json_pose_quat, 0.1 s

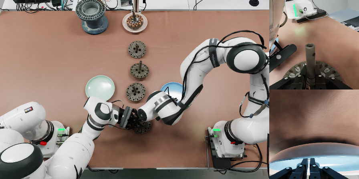R 206 -248 19, 41 -66 -63, 85 53 0, 8. L 50 -20 56, -24 -83 -50, -92 36 -15, 18. Camera -93 25 1043, 34 0 -94, 0 -100 0
{"right": {"position": [0.206, -0.248, 0.019], "rotation": [0.378, 0.436, 0.789, -0.210], "gripper": 0.008}, "left": {"position": [0.050, -0.020, 0.056], "rotation": [0.371, 0.460, -0.735, 0.332], "gripper": 0.018}}

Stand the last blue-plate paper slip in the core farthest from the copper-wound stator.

{"right": {"position": [0.206, -0.250, 0.038], "rotation": [0.377, 0.433, 0.792, -0.207], "gripper": 0.000}, "left": {"gripper": 0.000}}
